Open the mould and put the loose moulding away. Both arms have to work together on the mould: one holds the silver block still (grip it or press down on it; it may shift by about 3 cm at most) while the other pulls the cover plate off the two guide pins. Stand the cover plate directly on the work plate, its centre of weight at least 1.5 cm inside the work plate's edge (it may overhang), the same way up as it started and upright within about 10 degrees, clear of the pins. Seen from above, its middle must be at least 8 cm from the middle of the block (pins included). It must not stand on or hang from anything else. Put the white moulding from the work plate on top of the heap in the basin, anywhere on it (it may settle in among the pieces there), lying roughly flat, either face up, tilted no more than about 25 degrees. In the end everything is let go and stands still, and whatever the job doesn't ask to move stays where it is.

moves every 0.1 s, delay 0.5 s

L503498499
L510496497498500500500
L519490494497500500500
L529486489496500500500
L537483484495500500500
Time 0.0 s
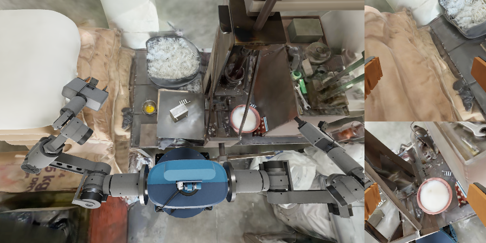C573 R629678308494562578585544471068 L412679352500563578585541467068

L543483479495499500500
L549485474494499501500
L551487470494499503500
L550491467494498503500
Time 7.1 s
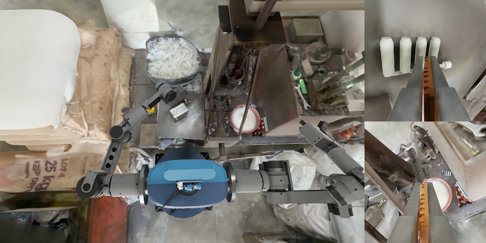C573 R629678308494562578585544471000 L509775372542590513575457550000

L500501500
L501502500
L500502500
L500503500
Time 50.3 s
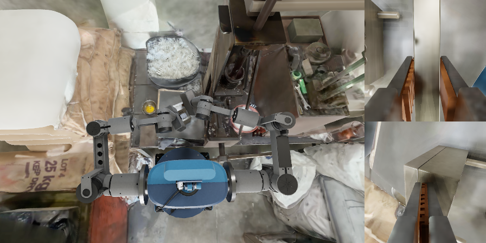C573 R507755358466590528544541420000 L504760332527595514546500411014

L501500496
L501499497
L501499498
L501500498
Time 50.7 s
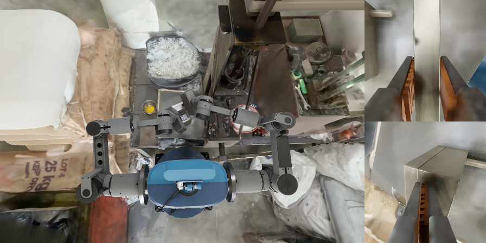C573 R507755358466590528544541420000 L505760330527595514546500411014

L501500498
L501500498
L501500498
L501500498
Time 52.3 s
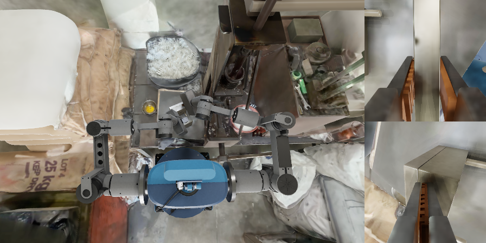C573 R507755358466590528544541420000 L506760327527595515546501411014

R500500500 L500500500499500500517
R500499500 L500500500499500500517
R500496500 L500500499500500500506
R500493500
R500491500 L500496500
R500489500 L500493500
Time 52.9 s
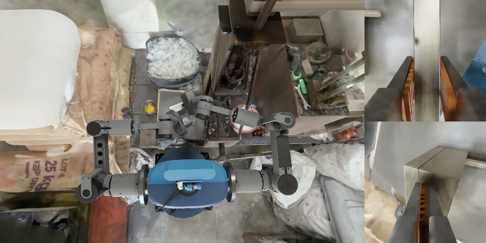C573 R507755358466590528544541420000 L506760326527595515546500411019

R500487500 L500485501
R500486500 L500477501
R500484500 L500470501
R500483500 L500466500
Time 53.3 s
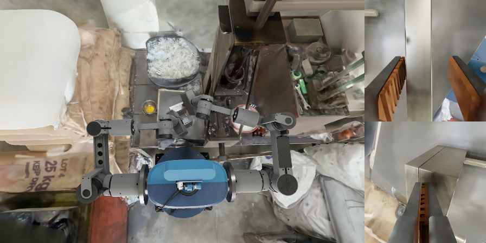C573 R507754358466590527543541420000 L507760326528595514546500411031

R499490500 L500481500
R499497500 L500496500
hold
hold
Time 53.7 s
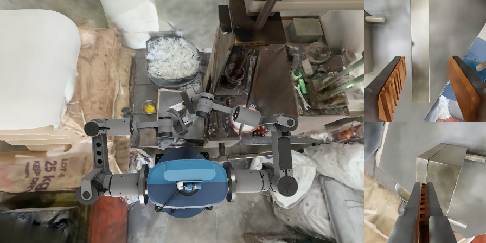C573 R508748358466590527543541419000 L507753326528595514546499411031

R500500500500500500531
R500500500500500500531
R500500500500500500511
hold
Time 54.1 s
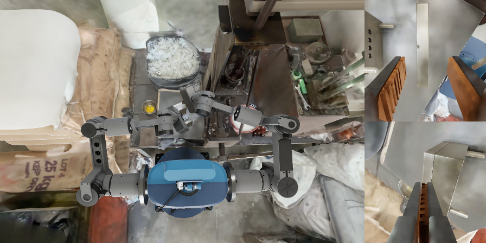C573 R507745358466590527543541420000 L507745326528595514546500411031

hold
hold
hold
hold
hold
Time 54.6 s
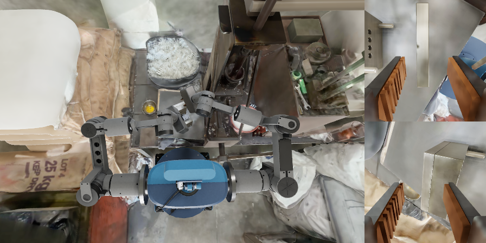C573 R507745358466590527543541420030 L507745326528595514546500411031

hold
hold
hold
hold
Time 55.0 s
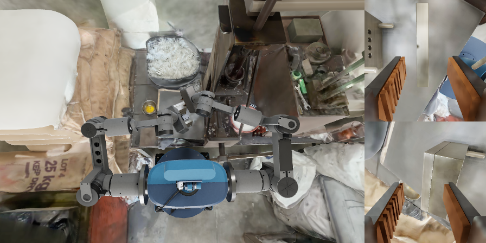C573 R507745358466590527543541420030 L507745326528595514546500411031

hold
hold
hold
hold
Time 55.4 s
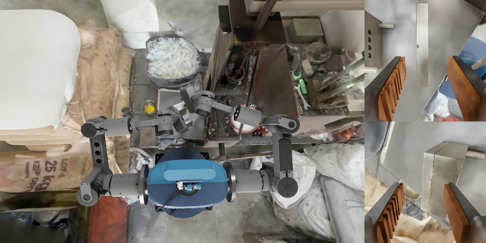C573 R507745358466590527543541420030 L507745326528595514546500411031

hold
hold
hold
hold
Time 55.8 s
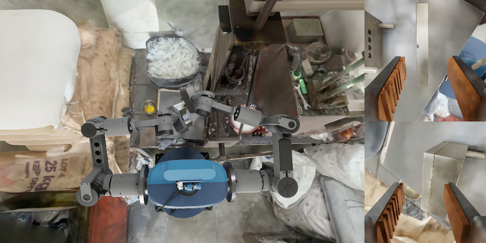C573 R507745358466590527543541420030 L507745326528595514546500411031

done
